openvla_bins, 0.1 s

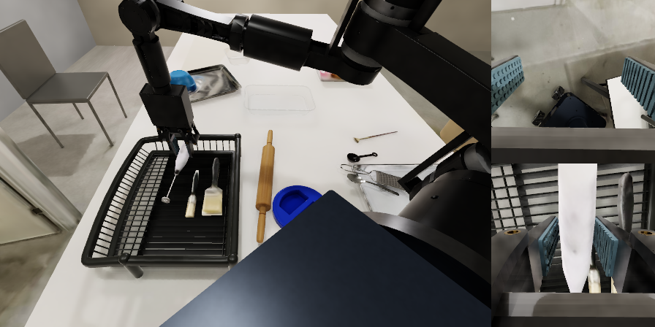R -176 -37 667, 1 60 80, 99 9 -8, 32. L -581 277 102, -22 48 85, 22 -83 52, 84. Base. Head -39 46. Camera 606, 0 -69 -72

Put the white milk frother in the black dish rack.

120 137 123 127 123 123 0 128 128 128 128 128 128 255 128 128 128 128 128
